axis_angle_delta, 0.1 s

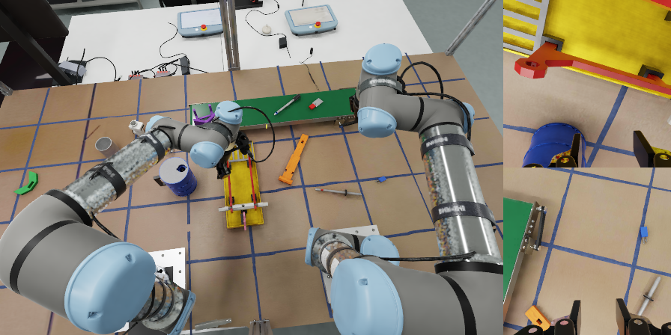R 406 -413 304, 7 -24 -97, -97 -26 -1, 35. L 366 92 152, -11 23 -97, -94 -35 2, 49. Camera -36 -11 1019, 42 -3 -91, -11 -99 -2

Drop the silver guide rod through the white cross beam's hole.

right position: 0.0 0.0 0.0; rotation: 0.08 0.25 -0.96 0.1; gripper: 3.4
left position: 1.6 2.2 -0.7; rotation: 0.00 -0.01 1.00 3.2; gripper: 5.0
